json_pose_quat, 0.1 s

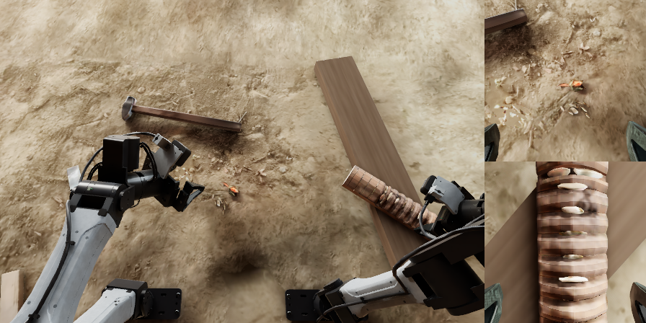R 204 -475 126, 19 32 -93, 80 -59 -4, 98. L 276 115 181, 40 -55 -73, -65 -74 20, 98. Camera 27 -22 853, 40 0 -92, 1 -100 0
{"right": {"position": [0.204, -0.475, 0.126], "rotation": [0.102, -0.878, -0.439, -0.161], "gripper": 0.098}, "left": {"position": [0.276, 0.115, 0.181], "rotation": [0.213, 0.882, -0.294, 0.300], "gripper": 0.098}}

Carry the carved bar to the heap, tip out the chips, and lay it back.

{"right": {"position": [0.205, -0.484, 0.129], "rotation": [0.090, -0.878, -0.442, -0.161]}}
